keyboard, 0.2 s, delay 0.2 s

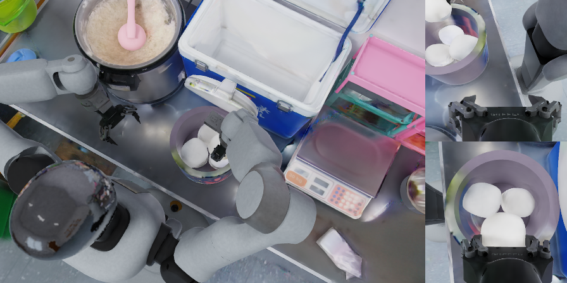R 31 1187 296, -13 99 8, 57 0 82, 76. L -276 1161 334, 31 90 -29, -68 0 -73, 101. Camera 1397, 0 97 26, 100 0 0

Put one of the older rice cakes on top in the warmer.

R> d1 f13 w1 i1 x6
